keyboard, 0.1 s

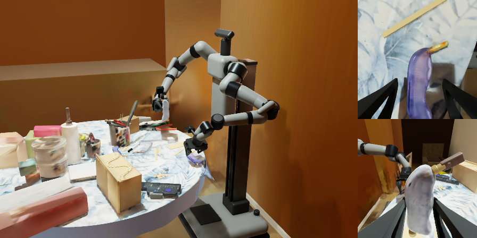R -78 611 1846, 37 0 -93, -93 0 -37, 39. L 73 784 1625, -21 88 42, 90 0 44, 66. Camera 825, 0 34 94, 100 0 0

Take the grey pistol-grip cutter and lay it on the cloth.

R> x39 L> a8 r9 w8 i3 j2
